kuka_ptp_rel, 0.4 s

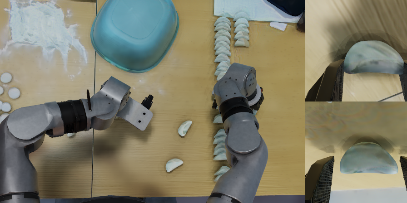R joints -69 -43 90 54 -5 44 75, 260 -344 17, -30 -50 -82, 87 -49 -2, 51. L joints -83 23 -89 9 -5 44 -66, 259 7 15, -3 0 -100, -87 50 3, 41. Camera 135 4 865, 17 -10 -98, 0 -99 10

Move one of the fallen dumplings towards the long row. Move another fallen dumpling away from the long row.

R: PTP_REL {A1 -0.09, A2 0.00, A3 0.12, A4 0.30, A5 0.09, A6 -0.59, A7 0.16}
R: GRIP(42.5)
L: PTP_REL {A1 -0.07, A2 -0.03, A3 0.09, A4 -0.31, A5 -0.15, A6 1.03, A7 0.05}
L: GRIP(56.5)
